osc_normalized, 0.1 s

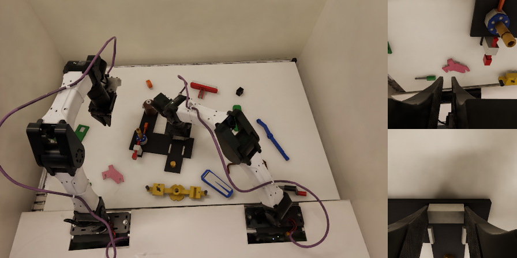R 341 27 27, 32 -6 -95, -21 -98 -1, 48. L 332 284 166, 6 -2 -100, -18 -98 1, 12. Camera -169 -24 945, 51 -1 -86, -4 -100 -1

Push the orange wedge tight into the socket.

[-0.005, -0.026, 0.000, 0.000, 0.000, 0.000, 0.11, 0.000, 0.000, 0.000, 0.000, 0.000, 0.000, 0.71]
